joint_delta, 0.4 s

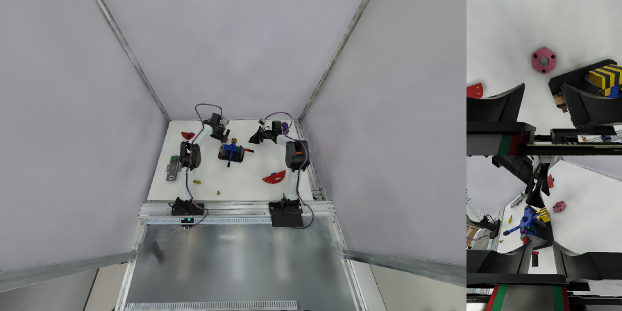R joints 4 123 81 4 -71 -6, 457 -113 121, 19 96 -19, 83 -26 -50, 45. L joints -19 137 122 -49 7 10, 506 113 65, 37 -26 -89, -51 -86 4, 86. Camera -146 2 970, 49 1 -87, -1 -100 -2

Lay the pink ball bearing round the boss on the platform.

R501495500488505493499 L494518511539496519501
